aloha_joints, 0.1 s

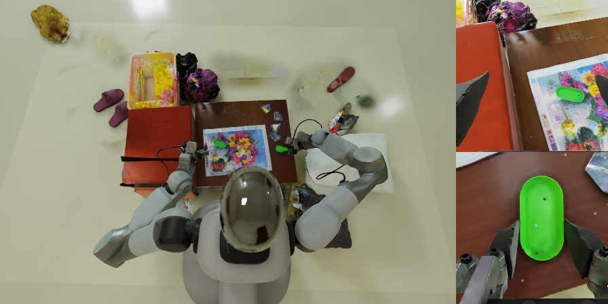R joints 20 42 -101 67 53 5 -35, 481 -276 13, 10 45 -89, 97 -23 0, 41. L joints 81 -39 -19 -138 -59 32 -40, 426 214 265, 82 -10 -56, -15 -99 -4, 92. Camera -1 49 1401, 31 1 -95, 3 -100 0
[1.410, -0.673, -0.339, -2.409, -1.024, 0.564, -0.695, 1.00, 0.342, 0.732, -1.765, 1.166, 0.925, 0.084, -0.610, 0.45]

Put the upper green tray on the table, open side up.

[1.410, -0.673, -0.339, -2.409, -1.024, 0.564, -0.695, 1.00, 0.344, 0.731, -1.762, 1.163, 0.931, 0.081, -0.613, 0.62]
